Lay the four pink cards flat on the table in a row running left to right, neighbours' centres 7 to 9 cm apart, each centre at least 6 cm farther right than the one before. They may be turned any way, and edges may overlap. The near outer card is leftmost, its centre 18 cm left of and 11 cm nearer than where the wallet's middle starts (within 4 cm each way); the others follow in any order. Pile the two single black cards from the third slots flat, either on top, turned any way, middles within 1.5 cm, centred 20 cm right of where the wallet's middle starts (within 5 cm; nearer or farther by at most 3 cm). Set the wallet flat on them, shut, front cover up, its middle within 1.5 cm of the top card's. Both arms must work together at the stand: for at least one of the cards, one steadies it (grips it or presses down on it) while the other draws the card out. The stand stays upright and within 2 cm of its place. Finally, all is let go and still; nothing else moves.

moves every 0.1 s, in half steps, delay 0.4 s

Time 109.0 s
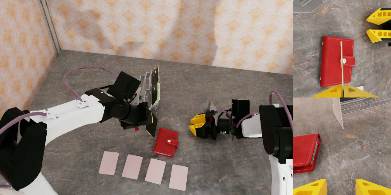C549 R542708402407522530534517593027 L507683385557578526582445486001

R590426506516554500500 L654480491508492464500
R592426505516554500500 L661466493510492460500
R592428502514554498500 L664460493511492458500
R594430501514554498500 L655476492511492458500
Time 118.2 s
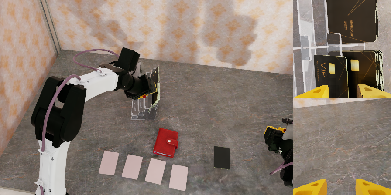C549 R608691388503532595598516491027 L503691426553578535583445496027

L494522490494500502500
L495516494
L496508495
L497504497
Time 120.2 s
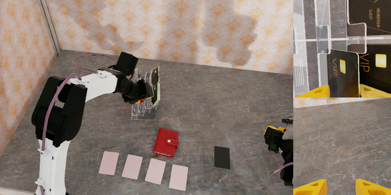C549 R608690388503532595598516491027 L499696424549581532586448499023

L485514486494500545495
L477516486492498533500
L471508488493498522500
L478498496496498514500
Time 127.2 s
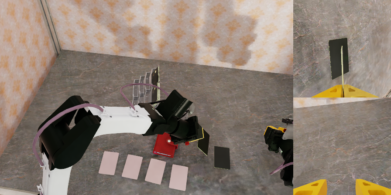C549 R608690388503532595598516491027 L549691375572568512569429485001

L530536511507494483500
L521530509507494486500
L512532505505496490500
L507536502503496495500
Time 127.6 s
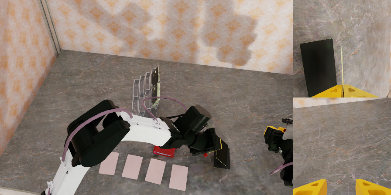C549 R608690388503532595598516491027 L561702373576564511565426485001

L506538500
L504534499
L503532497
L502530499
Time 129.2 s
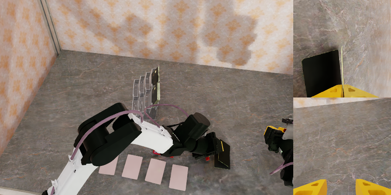C549 R608690388503532595598516491027 L563707374579559515561422484001

L491498502500500500506
L484498503
L471492506500500500505
L462484512
L464444513503500497509
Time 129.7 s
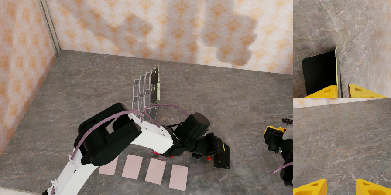C549 R608690388503532595598516491027 L563707374579559515561422484009

L472398519505500493507
L456372522512500505518
L439366521517500517515
L422404523523498533518
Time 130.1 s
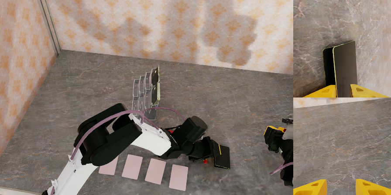C549 R608690388503532595598516491027 L559711373577562514564424486017

L416444528528494542510
L410480531530492550515
L404498530532492555510
L403492531533492553515
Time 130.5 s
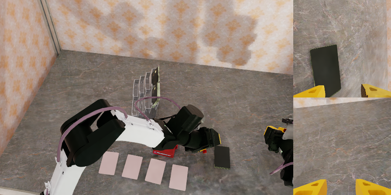C549 R608690388503532595598516491027 L554694376576563518566427482039

L404478533536492551510
L405472534536492551515
L403474531537492552510
L403478529536490554515
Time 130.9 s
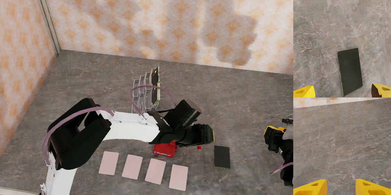C549 R608690388503532595598516491027 L543697379558576529581446477058

L400478528536490554510
L400490526533490553514
L401502520532492555509
L418522510524496543506
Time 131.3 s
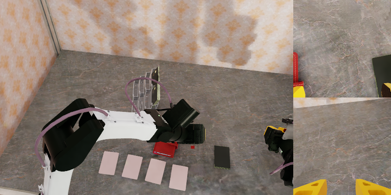C549 R608690388503532595598516491027 L532696384540580545592469474078

L437534504516498534500
L460520503511500522500
L481500506509500511500
L488494505508500506500
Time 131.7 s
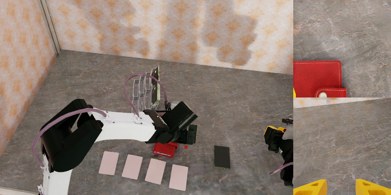C549 R608690388503532595598516491027 L522698388520579557597493476092

L489498502505500509500
L486500499504502507500
L486500499502502509500
L487500498501502507500
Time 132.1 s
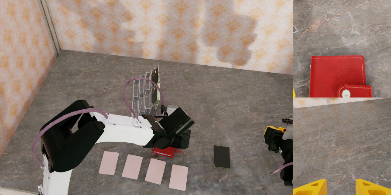C549 R608690388503532595598516491027 L518701388516578560597499476092

L492496499
L492496499
L493496498
L493498498
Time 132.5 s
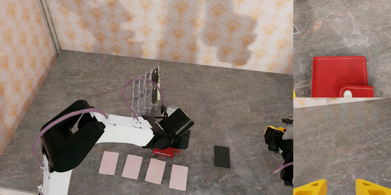C549 R608690388503532595598516491027 L517701388514578561597501475092

L495498497
L495498497
L496496498
L497496500
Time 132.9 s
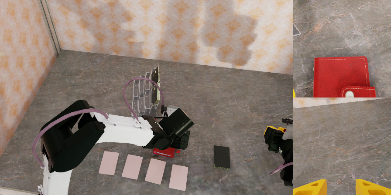C549 R608690388503532595598516491027 L517701389514578561597502475092

L498494501
L500494500
L501494502
L503508500
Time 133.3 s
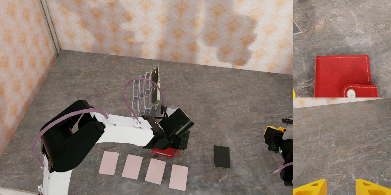C549 R608690388503532595598516491027 L517701388513578561597503475092

L506524500
L506538500
L511542504
L515544505
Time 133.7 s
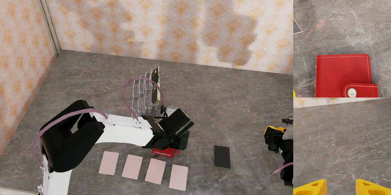C549 R608690388503532595598516491027 L516701388513578561597503475092

L517540507
L514544507
L512542505
L512544505
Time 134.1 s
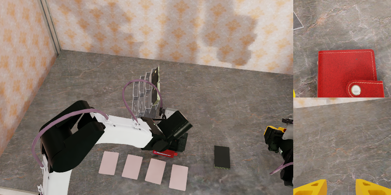C549 R608690388503532595598516491027 L515703387513579561597504475092

L512546505
L512544505
L512542505
L511536504
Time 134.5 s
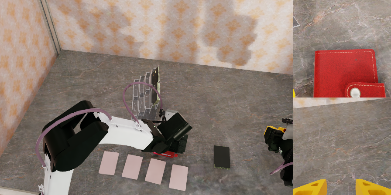C549 R608690388503532595598516491027 L516706388513578561597503475092

L511532504
L511530504
L508530503
L508530503
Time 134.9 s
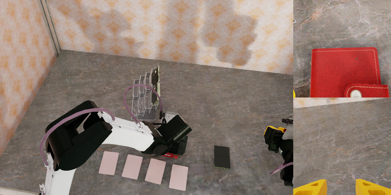C549 R608690388503532595598516491027 L516708388513578561597503475092

L507524502
L506512500
L506502500
L504498502
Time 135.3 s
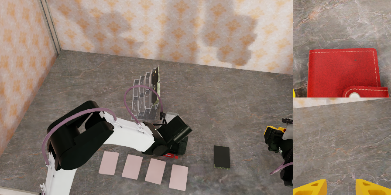C549 R608690388503532595598516491027 L516711388513578561597503475092

hold
hold
hold
L499502498500502500495
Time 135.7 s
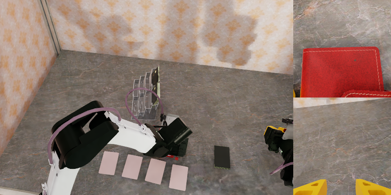C549 R608690388503532595598516491027 L517712388514578561597503475092

L500502497500502500495
L499502498500502500494
L502500499500500500494
L502498499500500500494
L502500499500500500494
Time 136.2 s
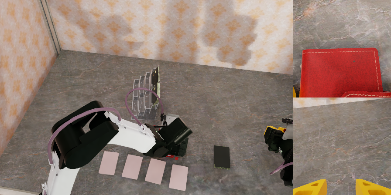C549 R608690388503532595598516491027 L517712388514578561597503475088

L500500500500500500494
L500500500500500500495
L500500500500500500495
L500500500500500500507
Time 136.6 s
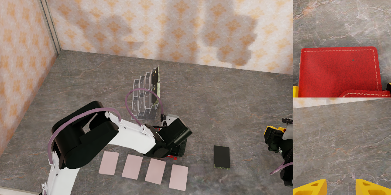C549 R608690388503532595598516491027 L517712388514578561597503475082

hold
hold
hold
L498490501
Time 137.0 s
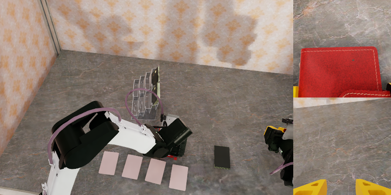C549 R608690388503532595598516491027 L517712388514578561597503475081

L498480501
L500458500
L502436499
L530414492
L561392484
L601398479503500495500
L613428471
L606474466498494504500
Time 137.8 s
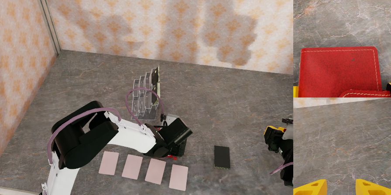C549 R608690388503532595598516491027 L517711388512579560597505474081

L596510464495492512500
L590512464495492512500
L594496468498490510500
L587502475498490507500
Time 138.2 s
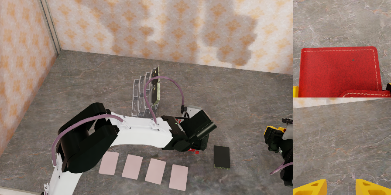C549 R608690388503532595598516491027 L540696384521575562596497471081

L577516478499490508500
L531542487499492511500
L498556494499492514500
L474538501499492514500
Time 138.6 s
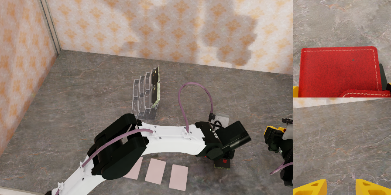C549 R608690388503532595598516491027 L561698378521577561596497471081

L478516508501494510500
L480508507502494509500
L480506507502494509500
L480506507501494507500
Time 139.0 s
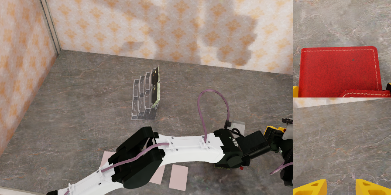C549 R608690388503532595598516491027 L568705375519577560596499472081

L481506506501496507500
L484506506501496507500
L485506505500498506500
L490504504
